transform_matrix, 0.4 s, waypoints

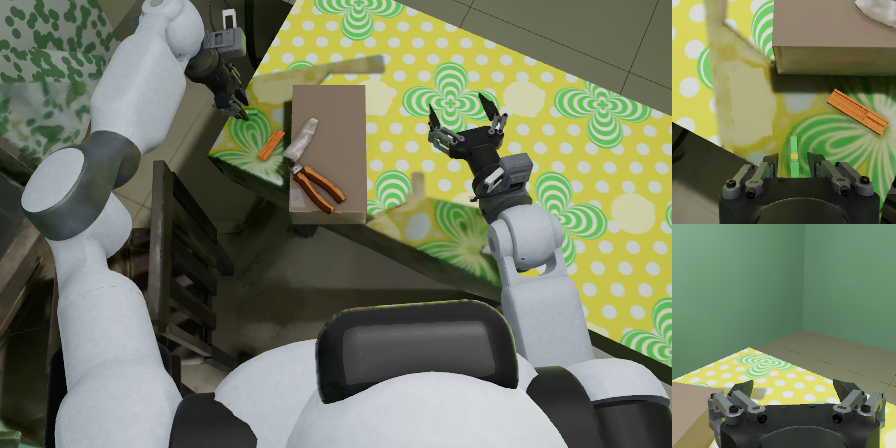R 545 -214 839, 96 14 -26, 15 -99 0, 90. L 647 169 684, 2 -25 -97, -100 2 -3, 33. Camera 33 36 1736, 32 -3 -95, -8 -100 0
right matrix: 0.252 0.151 0.956 0.545 0.042 -0.989 0.145 -0.214 0.967 0.004 -0.255 0.839; gripper: 0.090
left matrix: -0.029 -0.999 0.021 0.647 -0.967 0.022 -0.253 0.169 0.252 -0.027 -0.967 0.684; gripper: 0.033

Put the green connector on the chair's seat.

left matrix: -0.027 -1.000 0.015 0.646 -0.969 0.022 -0.246 0.169 0.246 -0.021 -0.969 0.682; gripper: 0.025
